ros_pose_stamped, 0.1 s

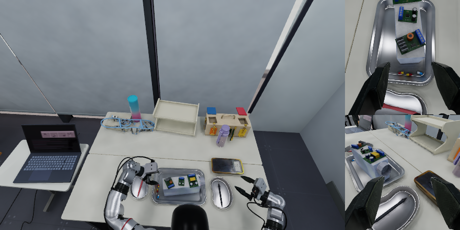R 284 -265 190, 59 78 -19, 80 -61 -1, 61. L 300 148 167, 6 -69 -72, -100 -9 0, 57. Camera -75 47 1052, 68 3 -73, 5 -100 0
right_pose: {position: {x: 0.2837, y: -0.2649, z: 0.1901}, orientation: {x: -0.692, y: -0.341, z: -0.569, w: 0.285}}
right_gripper: {position: 0.0609}
left_pose: {position: {x: 0.3002, y: 0.1477, z: 0.1671}, orientation: {x: 0.684, y: -0.627, z: 0.276, w: 0.251}}
left_gripper: {position: 0.0568}

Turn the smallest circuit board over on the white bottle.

right_pose: {position: {x: 0.2839, y: -0.2648, z: 0.1922}, orientation: {x: -0.690, y: -0.340, z: -0.572, w: 0.287}}
right_gripper: {position: 0.0612}
left_pose: {position: {x: 0.3090, y: 0.0902, z: 0.1637}, orientation: {x: 0.669, y: -0.662, z: 0.234, w: 0.241}}
left_gripper: {position: 0.0557}
